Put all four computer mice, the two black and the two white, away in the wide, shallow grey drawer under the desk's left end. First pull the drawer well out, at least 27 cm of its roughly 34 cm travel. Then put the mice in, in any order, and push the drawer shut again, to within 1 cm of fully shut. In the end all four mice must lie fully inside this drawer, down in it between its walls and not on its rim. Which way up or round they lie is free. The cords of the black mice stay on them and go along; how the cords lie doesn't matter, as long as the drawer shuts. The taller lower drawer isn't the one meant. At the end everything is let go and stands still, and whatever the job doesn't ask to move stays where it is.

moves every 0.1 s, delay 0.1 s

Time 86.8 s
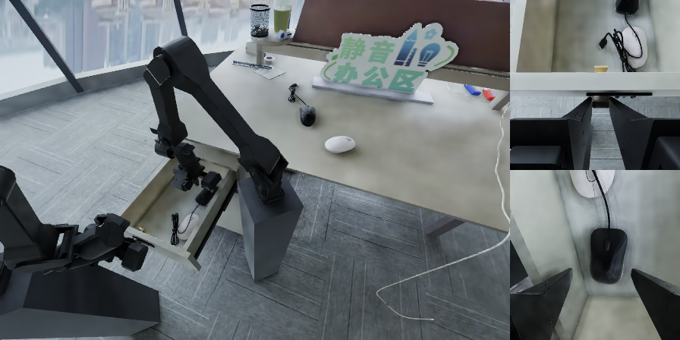C551 R453657353518598493417519552070 L410656301518588544593500463016

R499447494
R502446497
R505446500
R512449506500500500508
R517450509500500500508
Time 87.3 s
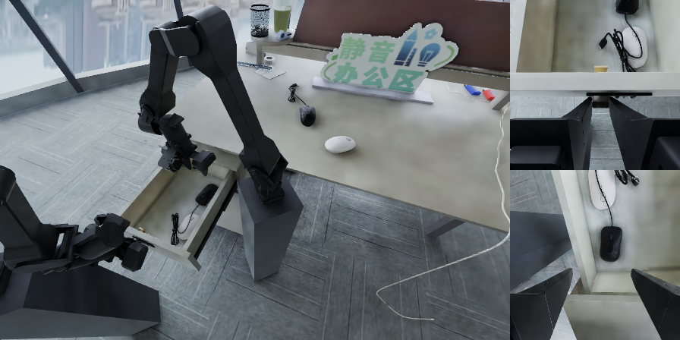C551 R453631352518598493417519552072 L410656301518588544593500463016

R522452513500500500508
R524454515
R525455516500500500507
R525455515
R515473509
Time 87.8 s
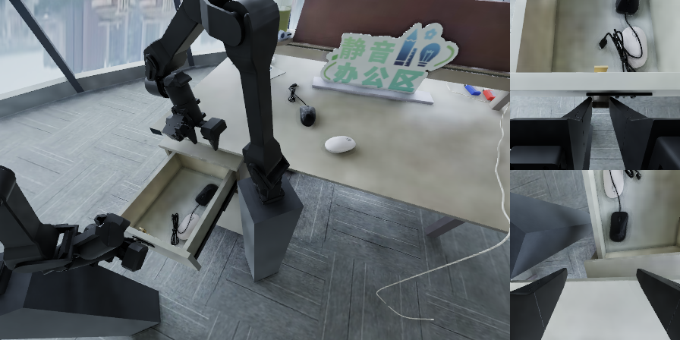C551 R464607359518598492417520552084 L410656301518588544593500463016

R505491503
hold
hold
hold
hold
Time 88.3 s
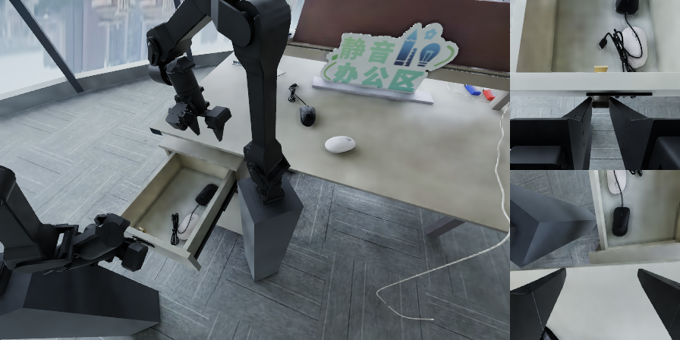C551 R466603361518598492417520552086 L410656301518588544593500463016

hold
R501500502500502500500
R503500508501508501500
R506499517502516501500
R510499526502525501500
R514499534503532501500
R520499539504538501500
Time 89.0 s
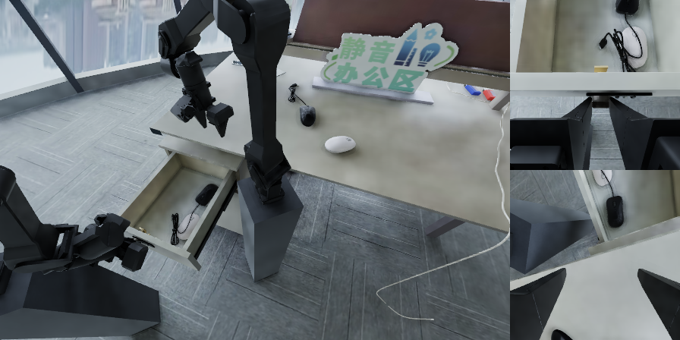C551 R470602368516598490433518572086 L410656301518588544593500463016

R527499543505544500500
R536499546505548500500
R545499547505551500500
R552500546505554500500
R560500542504555500500
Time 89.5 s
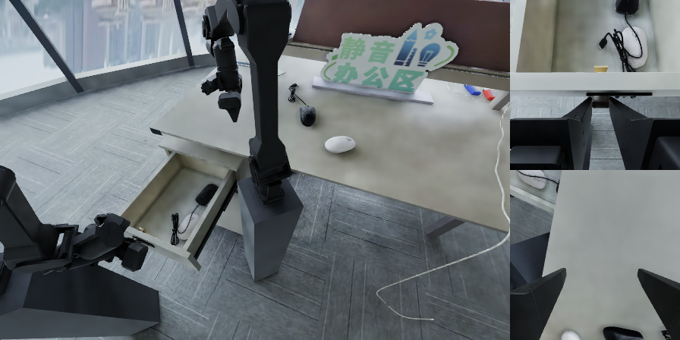C551 R486602390508599490508510599086 L410656301518588544593500463016

R566501536504555500500
R571500529504554500500
R573501522504552499500
R573501515504550499500
R570501508503546500500
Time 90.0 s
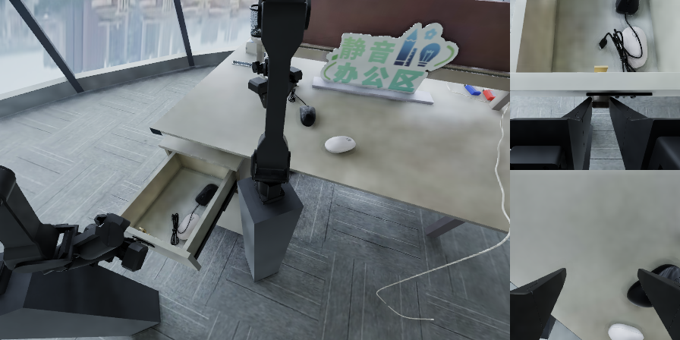C551 R520603406501600493585503552086 L410656301518588544593500463016

R564501502503542500500
R556501498503536500500
R545502495502528499500
R534501495501521500500
R520500497501512500500
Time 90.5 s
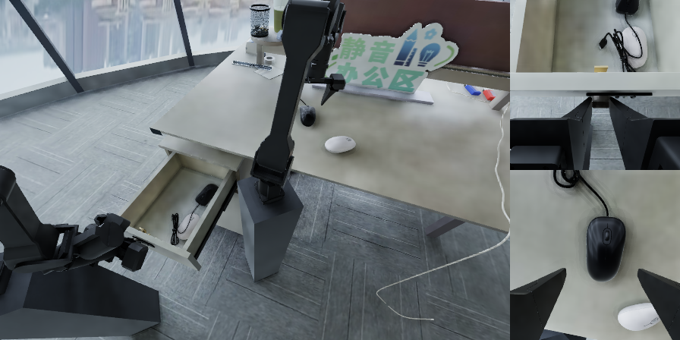C551 R548604406499600497600500491086 L410656301518588544593500463016

R508500499500505500500
hold
hold
hold
hold
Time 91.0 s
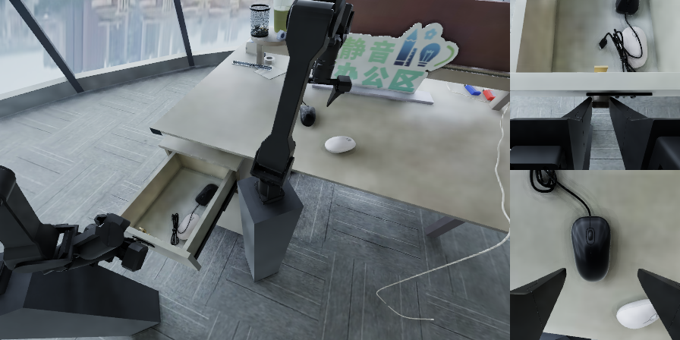C551 R552604405499600497599501484086 L410656301518588544593500463016

hold
R498504501
R497507503501499500500
R496509503500498500500
R496509504
R496508503500498500500
R496508504
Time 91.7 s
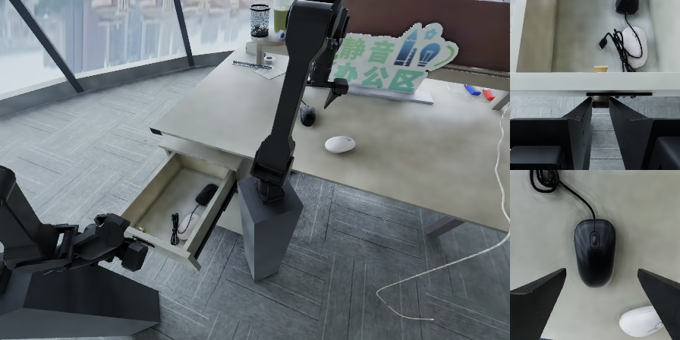C551 R550607407499600498599501485086 L410656301518588544593500463016

R496509503500498500500
R497506502
R498506501
R499507500
R500507500
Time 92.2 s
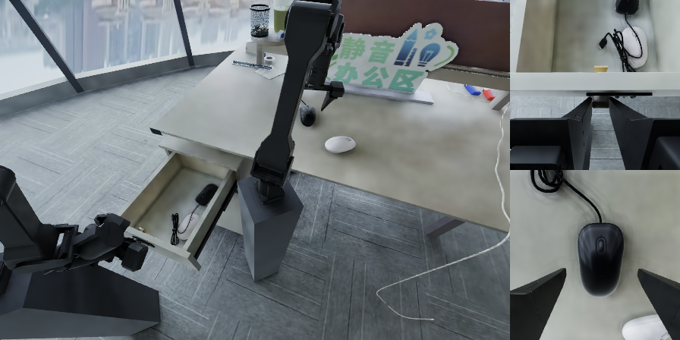C551 R549611408499600498599500487086 L410656301518588544593500463016

R499506500
R499506500
R500505500
R500506500
R500505500
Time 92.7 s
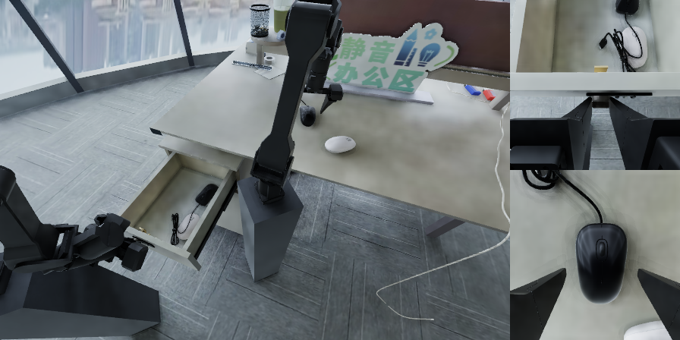C551 R549613408499600498599500487086 L410656301518588544593500463016

R500505500
R500505500
R499505500
R499504500
R500505499
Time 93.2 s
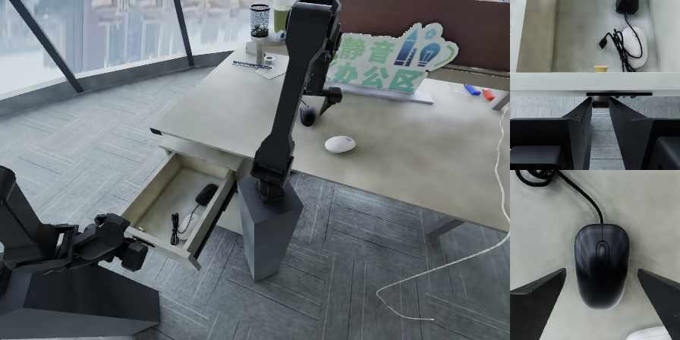C551 R549616408499600498599500487086 L410656301518588544593500463016

R500506499
R499504500
hold
hold
hold
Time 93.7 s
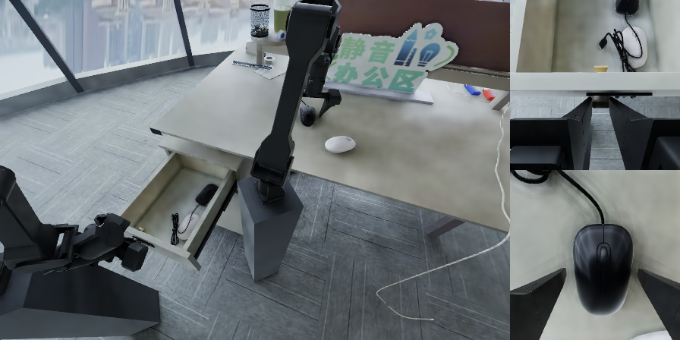C551 R549617408499600498599500488086 L410656301518588544593500463016

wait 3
R500500500500499500460
R500501499500499500460
R499501499500500500468
R500500500500500500485
R500500501500500500486
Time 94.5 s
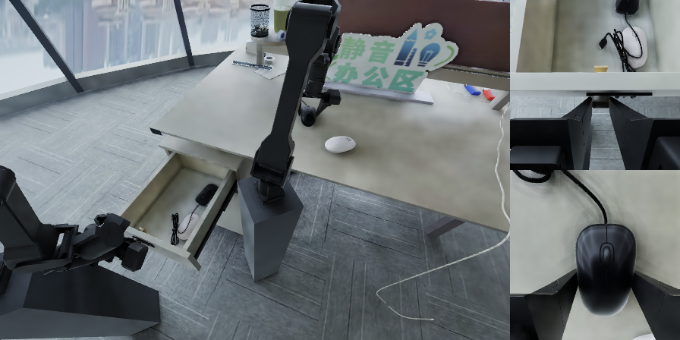C551 R548617408499600498599501488053 L410656301518588544593500463016

R501500500500500500486
R500500500500500500486
R499479500
R499458500
R488449504502497499490
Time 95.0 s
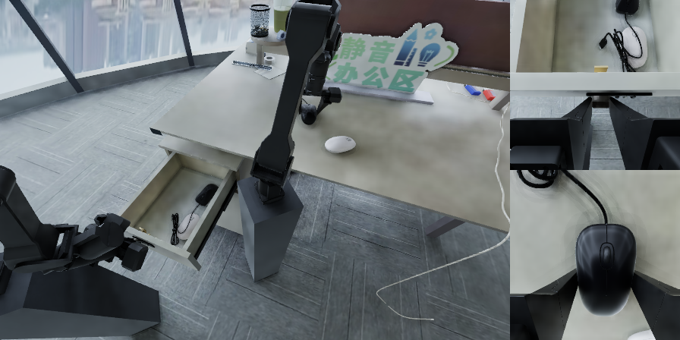C551 R548613408499600498599501488053 L410656301518588544593500463016

R479453506503493499490
R469459510504490499490
R465462511505489499490
R464463511505488498490
R464463510505489498490
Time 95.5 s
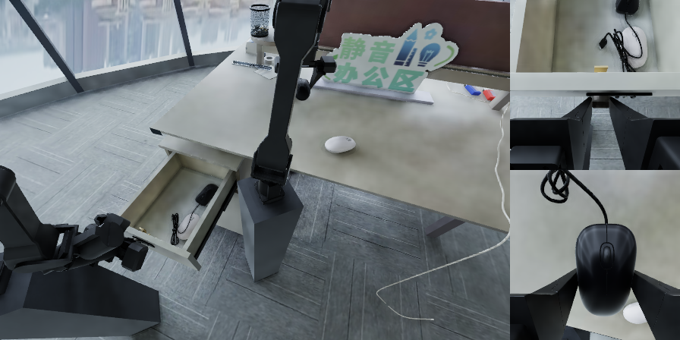C551 R536591412501600504600499502053 L410656301518588544593500463016

R464463511505489499490
R465463511506489499490
R479478506504493499490
R493492502
hold
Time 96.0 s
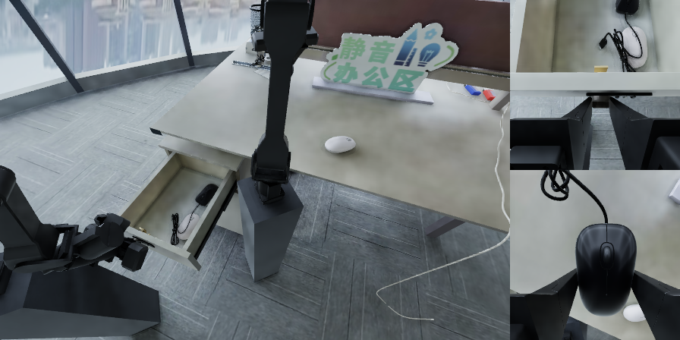C551 R521576417502599512598496518053 L410656301518588544593500463016

hold
hold
hold
R496500500500498500490
R485503501500491500490
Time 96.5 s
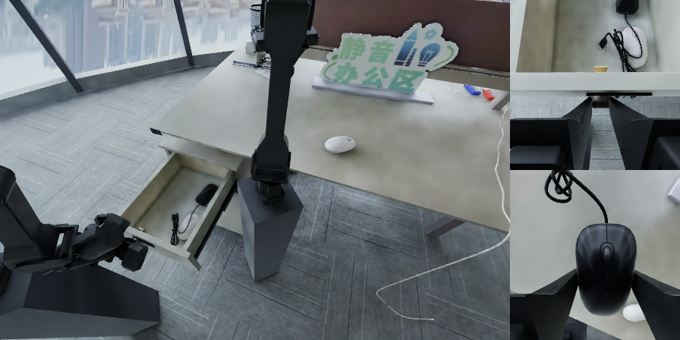C551 R522576417502599512598496518053 L410656301518588544593500463016

R468506502500481499490
R453509501500472498490
R440512498500464497490
R430515491500457497490
R422517483501452497490
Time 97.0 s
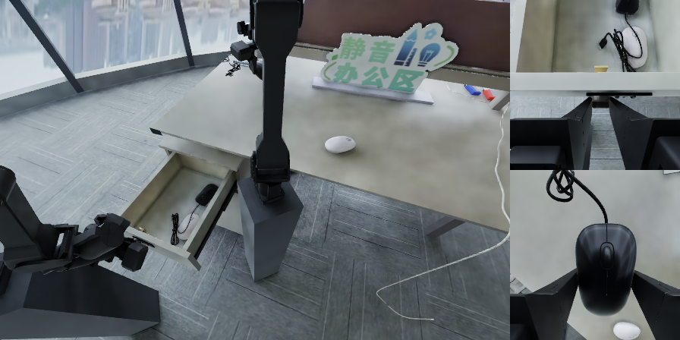C551 R501581416499599512581494558053 L410656301518588544593500463016

R418518475502448497490
R417519464502445496490
R419520455503443496490
R425521446503443497490
R433520440503444497490
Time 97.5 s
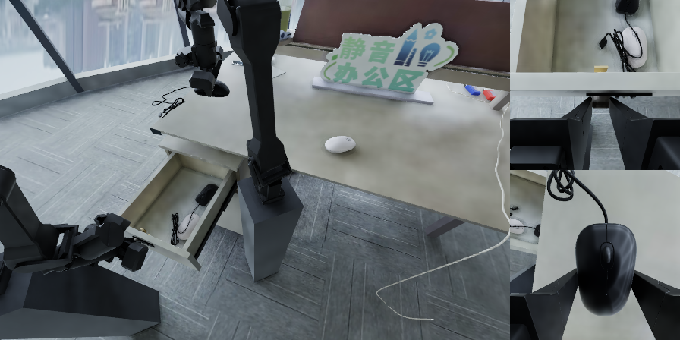C551 R460590399493599511500489599053 L410656301518588544593500463016

R443519436503446497490
R452517436504449498490
R464516439504455499490
R473514444503461499490
R481511454502468499490
